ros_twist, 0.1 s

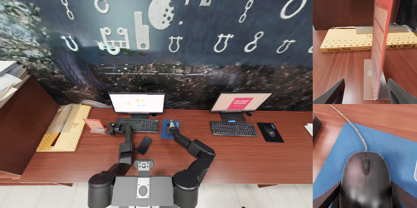R 546 -208 31, 64 13 -76, 20 -98 0, 61. L 495 392 107, 11 99 -13, 99 -11 0, 58. Camera -57 -45 1173, 62 -2 -78, -1 -100 2

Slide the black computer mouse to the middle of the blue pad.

right_twist: {linear: {x: -0.006, y: -0.026, z: -0.023}, angular: {x: 0.00, y: 0.00, z: 0.00}}
right_gripper: {position: 0.048}
left_twist: {linear: {x: 0.000, y: 0.000, z: 0.000}, angular: {x: 0.00, y: 0.00, z: 0.00}}
left_gripper: {position: 0.060}
